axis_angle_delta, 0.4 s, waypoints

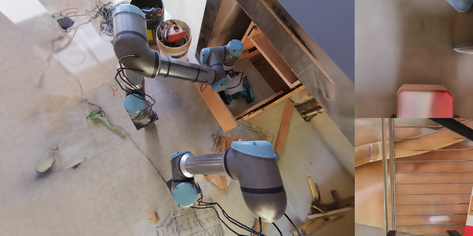R 483 -357 207, 0 0 -100, 84 54 0, 51. L 547 181 429, 1 0 -100, -100 4 -1, 48. Camera 44 -105 1309, 15 22 -96, 85 -52 1

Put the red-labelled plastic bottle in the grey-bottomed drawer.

right position: -4.1 -1.1 -4.6; rotation: 0.36 0.74 0.57 0.1; gripper: 5.0
left position: 0.0 0.0 0.1; rotation: 0.06 -1.00 -0.06 0.1; gripper: 6.5
